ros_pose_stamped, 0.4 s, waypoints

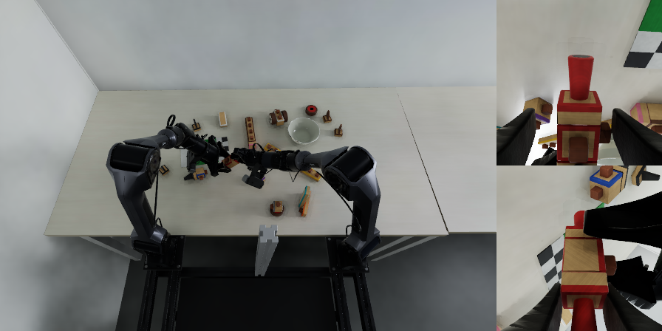R 323 68 95, 38 74 -56, -8 63 77, 31. L 312 111 77, 4 -59 -81, 99 14 -5, 61. Camera -170 16 934, 48 1 -88, 2 -100 0
right_pose: {position: {x: 0.3228, y: 0.0683, z: 0.0954}, orientation: {x: 0.047, y: 0.882, z: 0.429, w: 0.191}}
right_gripper: {position: 0.0305}
left_pose: {position: {x: 0.3123, y: 0.1111, z: 0.0773}, orientation: {x: 0.617, y: 0.723, z: -0.221, w: 0.219}}
left_gripper: {position: 0.0613}

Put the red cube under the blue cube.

right_pose: {position: {x: 0.3190, y: 0.0758, z: 0.1003}, orientation: {x: 0.049, y: 0.877, z: 0.442, w: 0.184}}
right_gripper: {position: 0.0000}
left_pose: {position: {x: 0.3149, y: 0.1137, z: 0.0843}, orientation: {x: 0.612, y: 0.726, z: -0.220, w: 0.225}}
left_gripper: {position: 0.0614}
